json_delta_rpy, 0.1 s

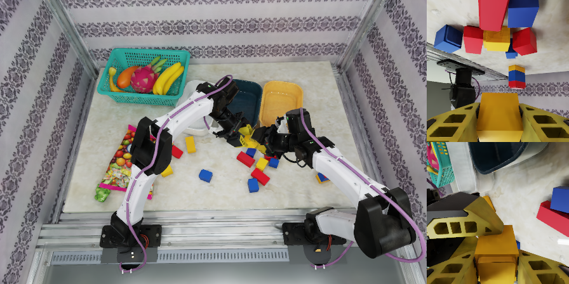R 276 -117 146, 38 71 -59, -29 -51 -81, 31. L 288 -93 132, -39 -66 -65, 87 -50 -1, 31. Camera -164 10 939, 49 1 -87, -1 -100 -2

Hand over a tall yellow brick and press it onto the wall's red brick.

{"right": {"position": {"x": -0.5, "y": 0.3, "z": 0.4}, "rotation": {"roll": 0.1, "pitch": 0.3, "yaw": 0.0}, "grip": 0.00}, "left": {"position": {"x": 0.4, "y": 0.4, "z": -0.1}, "grip": 0.00}}
